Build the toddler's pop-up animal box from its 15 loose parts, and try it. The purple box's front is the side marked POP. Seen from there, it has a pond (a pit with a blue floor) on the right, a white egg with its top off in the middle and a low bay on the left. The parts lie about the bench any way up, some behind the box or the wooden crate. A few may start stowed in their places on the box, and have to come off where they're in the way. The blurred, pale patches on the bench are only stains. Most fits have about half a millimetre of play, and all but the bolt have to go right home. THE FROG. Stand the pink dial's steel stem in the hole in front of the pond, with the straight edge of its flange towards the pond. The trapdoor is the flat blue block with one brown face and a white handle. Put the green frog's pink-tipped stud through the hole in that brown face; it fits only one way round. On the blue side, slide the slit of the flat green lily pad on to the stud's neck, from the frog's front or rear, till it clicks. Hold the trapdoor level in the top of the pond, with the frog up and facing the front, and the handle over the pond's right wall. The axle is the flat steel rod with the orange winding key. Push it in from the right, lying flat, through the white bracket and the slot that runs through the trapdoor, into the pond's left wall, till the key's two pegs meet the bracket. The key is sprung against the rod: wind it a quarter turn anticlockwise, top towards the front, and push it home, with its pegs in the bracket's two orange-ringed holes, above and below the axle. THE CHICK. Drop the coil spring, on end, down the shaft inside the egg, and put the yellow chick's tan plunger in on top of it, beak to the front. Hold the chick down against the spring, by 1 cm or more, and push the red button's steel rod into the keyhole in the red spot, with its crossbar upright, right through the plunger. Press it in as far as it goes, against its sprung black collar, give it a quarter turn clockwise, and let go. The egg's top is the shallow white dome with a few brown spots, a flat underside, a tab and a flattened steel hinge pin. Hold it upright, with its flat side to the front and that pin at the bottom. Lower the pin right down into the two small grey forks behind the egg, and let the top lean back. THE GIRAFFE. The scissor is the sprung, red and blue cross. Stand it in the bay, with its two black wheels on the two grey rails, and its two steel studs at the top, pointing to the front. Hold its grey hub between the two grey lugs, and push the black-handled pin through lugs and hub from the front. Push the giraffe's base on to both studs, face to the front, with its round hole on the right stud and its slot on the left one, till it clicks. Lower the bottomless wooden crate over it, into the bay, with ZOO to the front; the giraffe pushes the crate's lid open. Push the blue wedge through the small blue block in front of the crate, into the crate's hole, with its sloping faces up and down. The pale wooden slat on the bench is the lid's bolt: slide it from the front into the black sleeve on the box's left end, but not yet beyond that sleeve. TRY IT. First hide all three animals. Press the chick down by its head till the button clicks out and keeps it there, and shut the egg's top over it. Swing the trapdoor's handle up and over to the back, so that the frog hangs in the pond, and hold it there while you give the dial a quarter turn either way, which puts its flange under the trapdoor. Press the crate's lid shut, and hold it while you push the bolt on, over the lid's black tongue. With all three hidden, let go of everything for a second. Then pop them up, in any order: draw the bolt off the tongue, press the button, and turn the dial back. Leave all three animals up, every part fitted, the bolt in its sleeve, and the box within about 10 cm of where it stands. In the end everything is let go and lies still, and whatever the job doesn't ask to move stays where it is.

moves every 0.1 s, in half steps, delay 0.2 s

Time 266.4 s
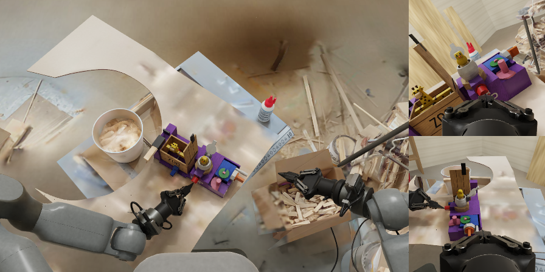C564 R549733335430554546555499584000e618692209 L485762337559535573555549432000e371680297

hold
hold
hold
hold
L495494493
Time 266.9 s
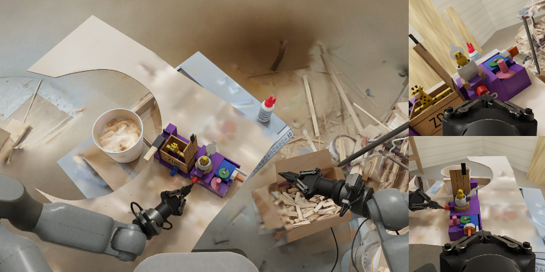C564 R549733335430554546555499584000e618692209 L485762337559534573555549432000e371681298

L489490487
L492476479493508505500
L499464476489514511500
L531448491479528522529
L560450503466542532529
L577452529468548535523
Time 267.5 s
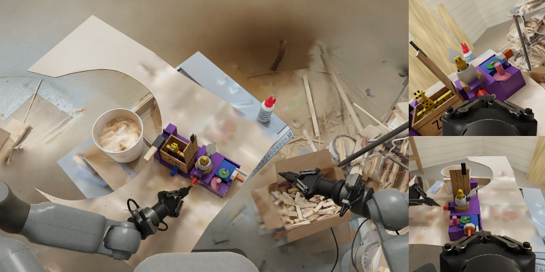C564 R549733335430554546555499584000e618692209 L485759333562544564546546424003e369671295

L576480539468548537506
L556498539477534528500e588454544
L536502538486520519500e565486534
L514508516491510509500
L505500511
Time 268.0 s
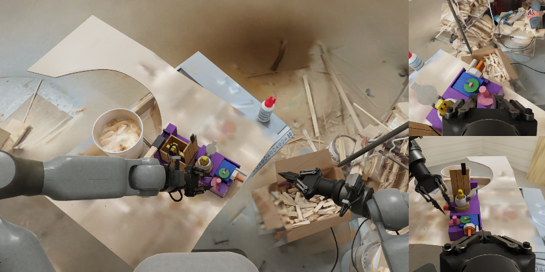C564 R549733335430554546555499584000e618692209 L502755335561576521500527404029e386647301

hold
L498502496
L498502496
L498502496
L498502496
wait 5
L504506500
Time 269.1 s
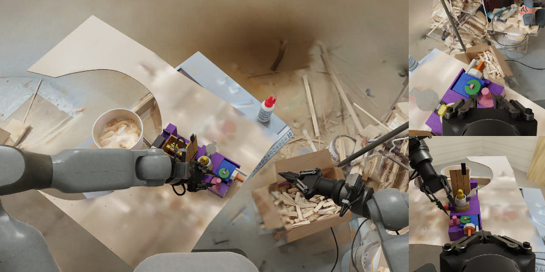C564 R549733335430554546555499584000e618692209 L503756337560578518497524403029e389647303

L508510501
L513516506
L517520508
L515518508
L513512506
L507504507502500498481
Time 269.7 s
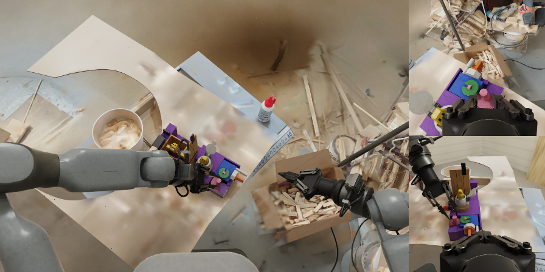C564 R549733335430554546555499584000e618692209 L506760337560578517497524403029e392649305

L504498504502500498481
L501498506502498500487
L502498502502500500493
L502498502502500500493
L502498502502500500493
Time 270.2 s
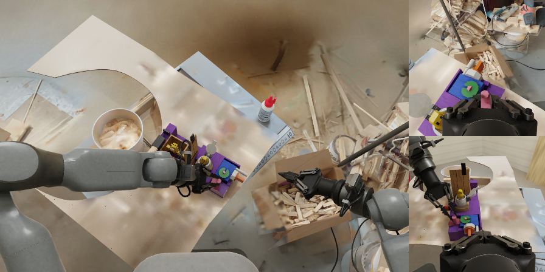C564 R549733335430554546555499584000e618692209 L507761337560578518497524403018e393650306

hold
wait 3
L500500502496486500490
L500500502492474497490
L500500502487452492490
L500500500481432490490
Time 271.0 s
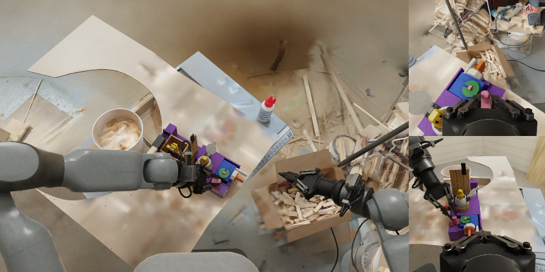C564 R549733335430554546555499584000e618692209 L507761338559578521504523403018e393652307

L502500498481422486490
L500500500480418484490
L500500498480418482504
L500500500482418480500
L502500500486422478500
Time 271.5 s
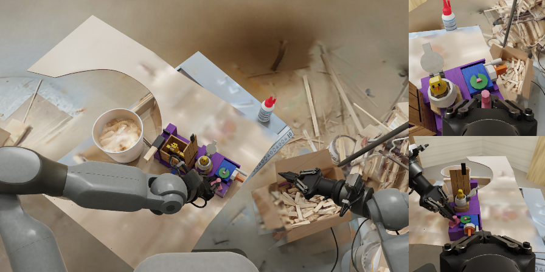C564 R549733335430554546555499584000e618692209 L506761339546577544567502426016e391665309

L502500500486424478500
L502500500490446485490
L502498500495466489490
L502498502499482494490
hold
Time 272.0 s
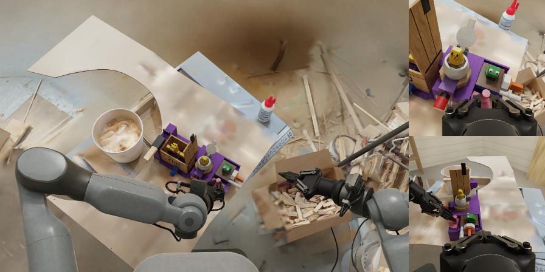C564 R549733335430554546555499584000e618692209 L505761339527577558596482480018e399678314

hold
hold
L500500500
hold
L500500500500500500514
L500500500500502500511e502490500
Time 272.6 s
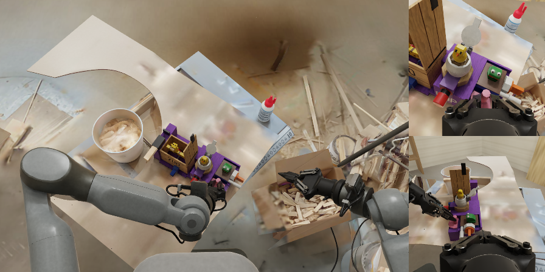C564 R549733335430554546555499584000e618692209 L505761339525577559597481485018e400680315

L500500500500502500508
hold
hold
hold
hold
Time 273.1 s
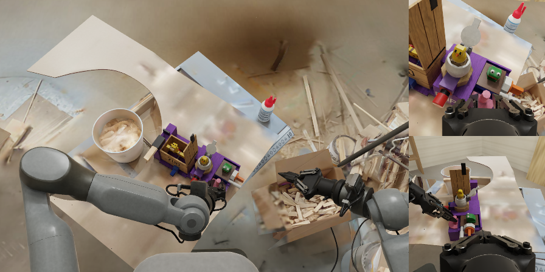C564 R549733335430554546555499584000e618692209 L505761339525577559597480484028e400678314

L496494496
L497488492
L492478483
L491468477
L489460471
L489456471e496454496
L489448471e499440494
